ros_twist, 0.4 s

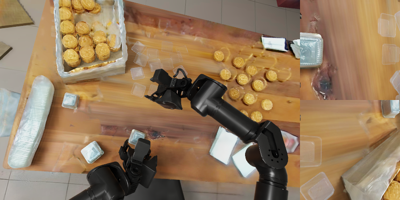R 639 -199 104, 40 48 -78, 77 -64 0, 78. L 422 -58 86, 45 -39 -80, -65 -76 1, 82. Camera 481 37 948, 12 -25 -96, -37 -91 19

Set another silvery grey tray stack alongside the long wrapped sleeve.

right_twist: {linear: {x: 0.000, y: 0.000, z: 0.000}, angular: {x: 0.00, y: 0.00, z: 0.00}}
right_gripper: {position: 0.079}
left_twist: {linear: {x: -0.010, y: 0.004, z: -0.010}, angular: {x: 0.02, y: 0.03, z: 0.01}}
left_gripper: {position: 0.083}
